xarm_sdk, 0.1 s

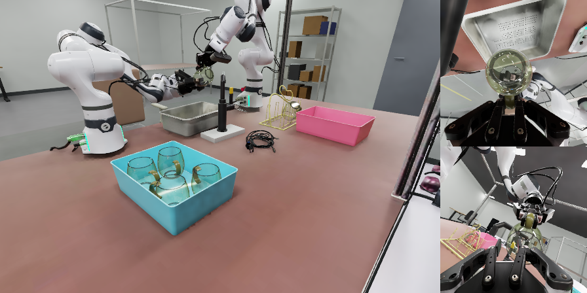R 9 43 250, 91 28 32, 11 -88 47, 44. L -5 24 320, -68 -11 -72, -3 -98 18, 17. Camera 990 -823 429, -64 65 -40, 71 70 1
right.set_servo_cartesian([8.5, 43.2, 250.0, 55.8, -55.6, 136.5])
right.set_gripper_position(425)
left.set_servo_cartesian([-4.5, 23.8, 320.3, 165.8, 42.0, -11.3])
left.set_gripper_position(168)

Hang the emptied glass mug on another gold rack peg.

right.set_servo_cartesian([-12.7, 28.0, 239.8, 57.5, -57.1, 133.9])
right.set_gripper_position(428)
left.set_servo_cartesian([21.2, 34.3, 331.9, 166.0, 41.8, -11.2])
left.set_gripper_position(4)
